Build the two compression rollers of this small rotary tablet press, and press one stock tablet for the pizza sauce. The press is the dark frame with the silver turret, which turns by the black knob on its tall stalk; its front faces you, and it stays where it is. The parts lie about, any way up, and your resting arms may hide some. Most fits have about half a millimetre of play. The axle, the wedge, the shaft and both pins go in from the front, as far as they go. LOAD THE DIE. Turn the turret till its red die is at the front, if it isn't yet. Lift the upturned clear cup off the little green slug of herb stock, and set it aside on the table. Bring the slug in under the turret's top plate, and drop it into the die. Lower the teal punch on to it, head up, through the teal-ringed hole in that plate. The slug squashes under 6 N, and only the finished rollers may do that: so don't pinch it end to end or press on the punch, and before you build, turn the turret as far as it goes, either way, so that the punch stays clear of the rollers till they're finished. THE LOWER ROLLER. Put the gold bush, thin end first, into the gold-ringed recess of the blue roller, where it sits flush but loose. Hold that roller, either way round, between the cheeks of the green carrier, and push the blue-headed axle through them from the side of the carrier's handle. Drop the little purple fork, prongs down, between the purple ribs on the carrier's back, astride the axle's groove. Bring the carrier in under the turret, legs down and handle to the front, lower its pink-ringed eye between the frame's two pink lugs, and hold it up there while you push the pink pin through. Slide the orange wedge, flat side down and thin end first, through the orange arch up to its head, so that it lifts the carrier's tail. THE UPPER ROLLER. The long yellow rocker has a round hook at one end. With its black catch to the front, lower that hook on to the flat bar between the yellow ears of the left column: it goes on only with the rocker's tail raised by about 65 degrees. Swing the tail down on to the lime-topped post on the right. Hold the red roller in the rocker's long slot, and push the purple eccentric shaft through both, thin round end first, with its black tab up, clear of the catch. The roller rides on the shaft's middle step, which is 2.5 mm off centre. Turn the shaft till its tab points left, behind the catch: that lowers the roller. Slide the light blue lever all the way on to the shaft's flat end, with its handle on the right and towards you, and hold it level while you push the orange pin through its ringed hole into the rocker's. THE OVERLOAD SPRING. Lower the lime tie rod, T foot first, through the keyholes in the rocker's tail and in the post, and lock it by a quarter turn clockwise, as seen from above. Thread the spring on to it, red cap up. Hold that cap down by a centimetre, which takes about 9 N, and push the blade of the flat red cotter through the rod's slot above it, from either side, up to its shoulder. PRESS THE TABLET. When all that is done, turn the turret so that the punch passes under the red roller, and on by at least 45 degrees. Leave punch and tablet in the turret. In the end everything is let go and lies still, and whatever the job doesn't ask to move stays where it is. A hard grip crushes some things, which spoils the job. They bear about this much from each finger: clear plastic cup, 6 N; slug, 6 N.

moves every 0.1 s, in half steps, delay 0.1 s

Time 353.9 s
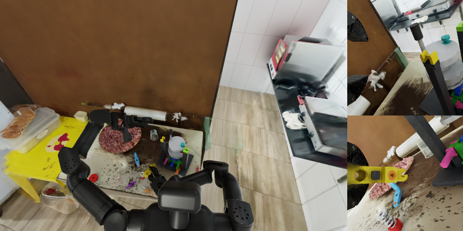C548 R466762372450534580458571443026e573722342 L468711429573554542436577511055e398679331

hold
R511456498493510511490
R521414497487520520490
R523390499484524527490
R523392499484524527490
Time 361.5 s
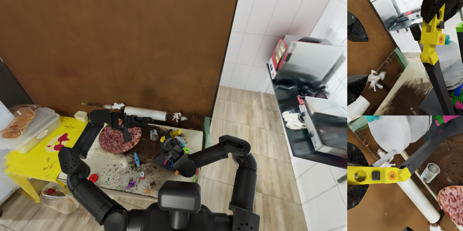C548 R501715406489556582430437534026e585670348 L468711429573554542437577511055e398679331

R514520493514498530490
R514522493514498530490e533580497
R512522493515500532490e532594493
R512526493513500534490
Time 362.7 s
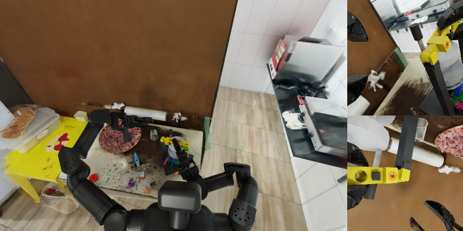C548 R507726403466514593482402508026e601718335 L468711429573554542437577511055e398679331

R500518498506500518490
R500516500506500518490
R500516500506500518490
R500514500505500513490e500546455
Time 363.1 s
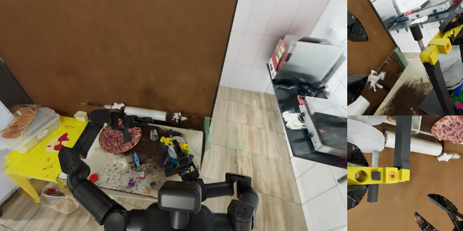C548 R507728403465504593495400503026e602731325 L468711429573554542437577511055e398679331

R500508500503500507490e499530469
R500504500
hold
hold
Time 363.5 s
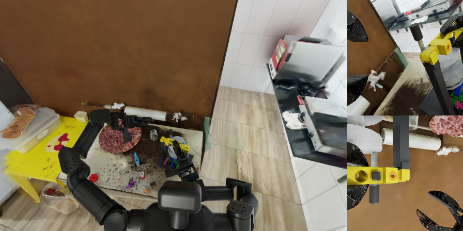C548 R507729403465501594500400501026e602736320 L468711429573554542437577511055e398679331

hold
R500502500500500500514 L500500500500500500531
R500502500500500500514 L500500500500500500531
R500500500500500500512 L500500500500500500523
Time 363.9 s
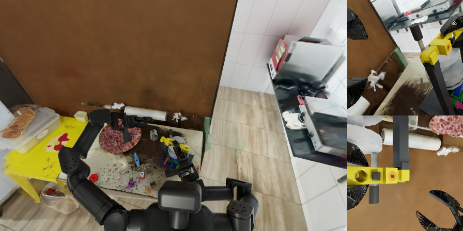C548 R507730403464501593500400501030e602736320 L468711429573554542437577511070e398679331

R501498502500500500505 L500500500500500500508
R501498502
R503496503
R504496501
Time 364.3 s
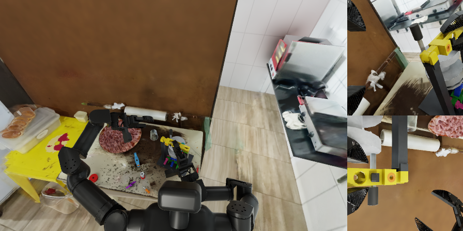C548 R507730403464501593500400501038e602736320 L468711429573554542437577511086e398679331

hold
R504498493
R506500485
R506502481
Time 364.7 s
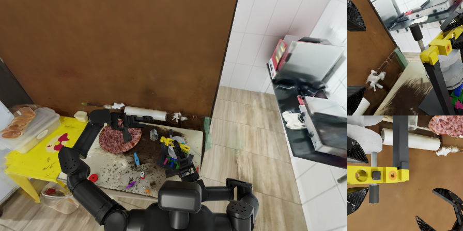C548 R507729402464501593500400501038e602736320 L468711429573554542437577511086e398679331

R506504481
R506504485e505514481
R505506487e503516478
R507506489
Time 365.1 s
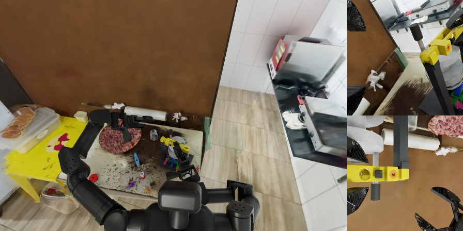C548 R508729399464501593500400501038e603737318 L468711429573554542437577511086e398679331

R507502489
R505502489
R505506489
R503504488e500514482
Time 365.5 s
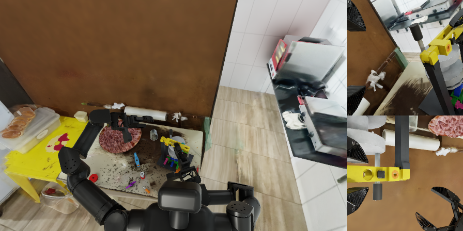C548 R509729397464501593500400501038e604738316 L468711429573554542437577511086e398679331

R504504491e501514480
R506504493
R504502493
R501502494
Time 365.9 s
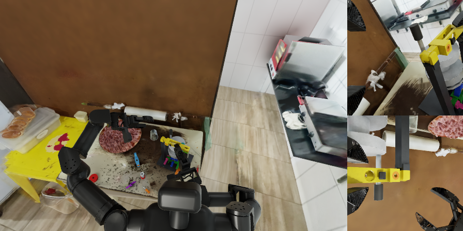C548 R510729396464501593500400501038e605739313 L468711429573554542437577511086e398679331

R503504495
R504504493
R504502493e499510485
R502504492e500510484
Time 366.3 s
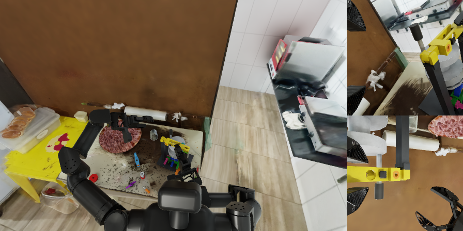C548 R510729394464501593500400501038e605740313 L468711429573554542437577511086e398679331

R503504495
R503502495
R504500493
R504502493
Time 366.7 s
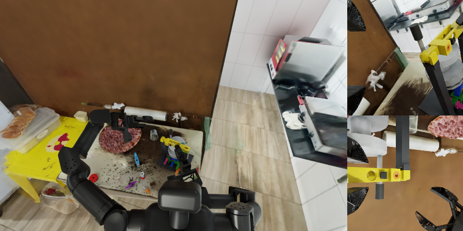C548 R511729393464501593500400501038e605741311 L468711429573554542437577511086e398679331

R501504494
R501504496
hold
hold
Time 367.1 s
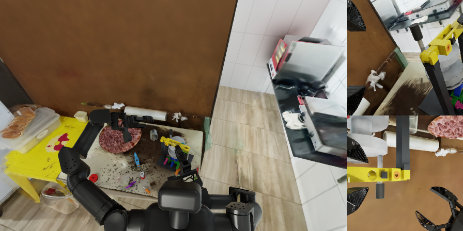C548 R511729393464501593500400501038e606741310 L468711429573554542437577511086e397679331

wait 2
L486514499501498504500e495502495
L444554493499494514500e482508481
L387604484494488525500e468516462
L335648466489482537500e455524445
L299674439486480544500e447528426
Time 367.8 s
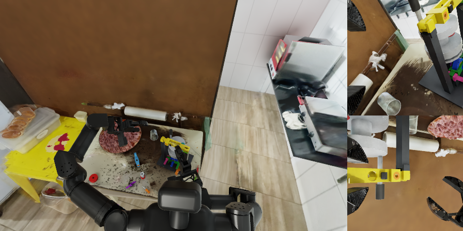C548 R511730393464501593500400501038e606741310 L452725427562565545426567505086e393681325

L273686407482480549500e447528412
L264684376478482550500e451526400
L270668348476484550500e458524396
L286646332475486548500e467520396
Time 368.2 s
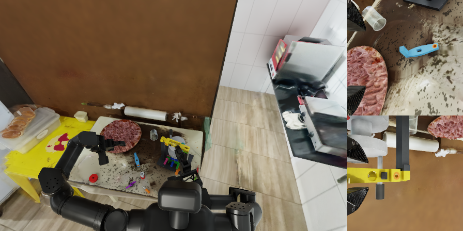C548 R511730393464501593500400501038e606741310 L405762407527587542407535487086e383686308

L316618330476488542500e475514402
L353588347480492534500e484508416
L393560379484496525500e493506435
L441534425489498514500e496504462
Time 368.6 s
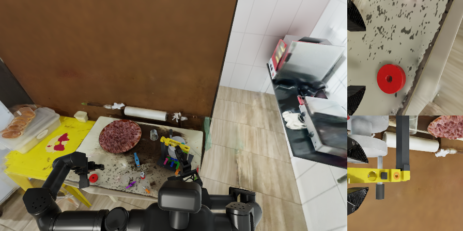C548 R511730393464501593500400501038e606741310 L368784375498596528403504477086e379689290

L482510473e499502485
hold
hold
hold
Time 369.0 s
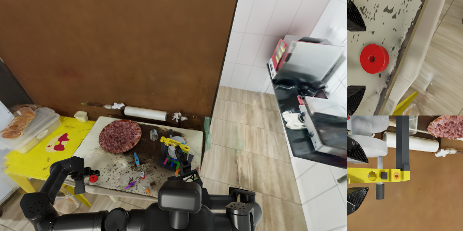C548 R511730393464501593500400501038e606741310 L364787368494597525403500476086e378689286

hold
L500502500
L500508502
L500510502
L500510502
L498510500
L498510501
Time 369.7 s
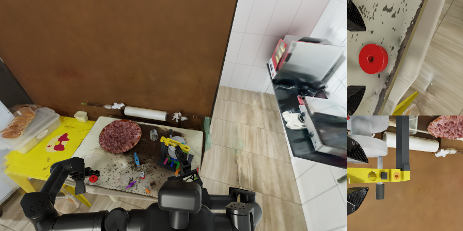C548 R511730393464501593500400501038e606741310 L364788369494597525403500476086e378689287

L498510500498500500500
L500508500
L500508500
L500508500
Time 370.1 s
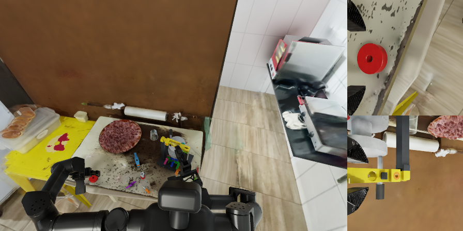C548 R511730393464501593500400501038e606741310 L363790369494597524403500476086e378690288

L498508501
L498508501498500500500
L498508500
L500508500
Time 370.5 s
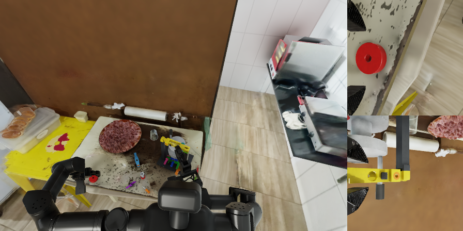C548 R511730393464501593500400501038e606741310 L363791369494597524403500476086e379690289

L500508498
L500508500
L500506500
L500504500
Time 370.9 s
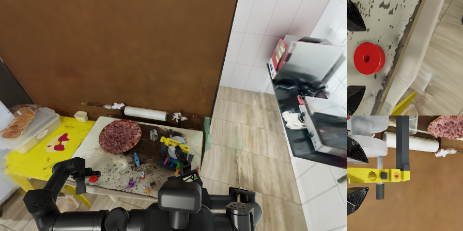C548 R511730393464501593500400501038e606741310 L363792369494597523403500476086e379690289

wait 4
L500506502
L500512502
L498514500
L498512500
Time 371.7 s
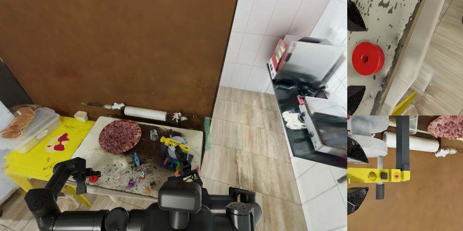C548 R511730393464501593500400501038e606741310 L363794369494597524403500476086e379690290

L500510500
L500508500
L500508500
L500506502
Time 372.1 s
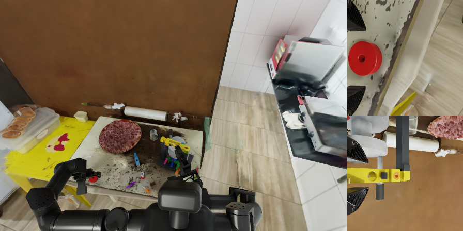C548 R511730393464501593500400501038e606741310 L363796370494597523403500476086e379690291

L500506500
L500506500
L500506500
L500506500
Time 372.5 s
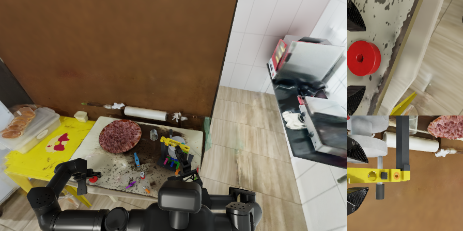C548 R511730393464501593500400501038e606741310 L363797370494597523403500476086e379691292

L500506500
L498506500
L500506502
L500506500
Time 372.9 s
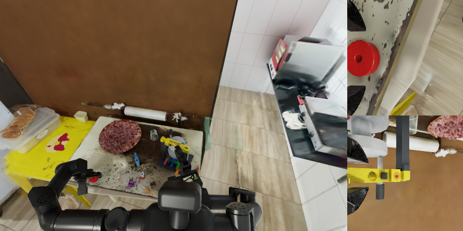C548 R511730393464501593500400501038e606741310 L363798370494597523403500476086e379691292

L500506500
L500506500
L500506500
L500504500498500500460
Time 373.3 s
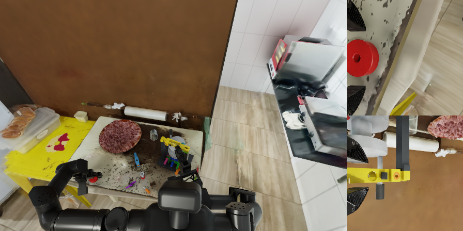C548 R511730393464501593500400501038e606741310 L363799370494597523403500476086e379691293

L500502500498500500460
L500500500500500500460
L500500498500500500460
L500500498500500500460
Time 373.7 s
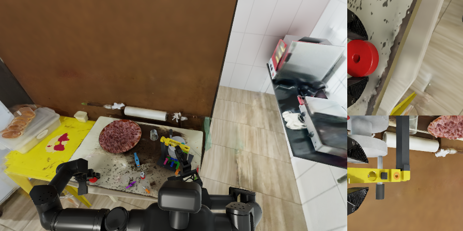C548 R511730393464501593500400501038e606741310 L363800370494597523403500476060e379691294

L500500500500500500460
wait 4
L500488500
L500476500
L501466504
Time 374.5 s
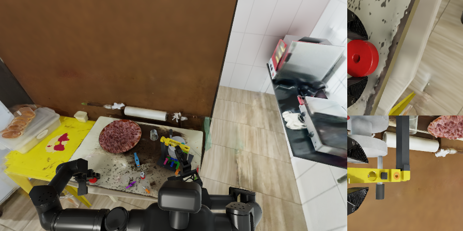C548 R511730393464501593500400501038e606741310 L363799369494597522403500476060e379691293

L500468508
L501468506
L501466506
L501466506
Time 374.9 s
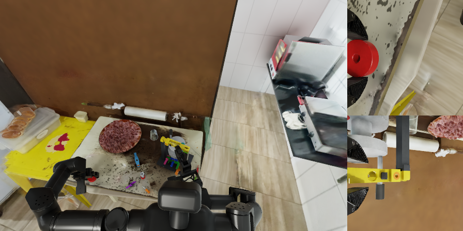C548 R511730393464501593500400501038e606741310 L363793369494597522403499476060e379690291

L502468509
L501480506
L501490506
L501496504
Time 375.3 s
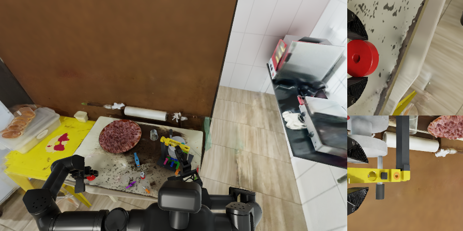C548 R511730393464501593500400501038e606741310 L363789370494597522403500476060e379689290

L501496504
L501496504
hold
hold
hold
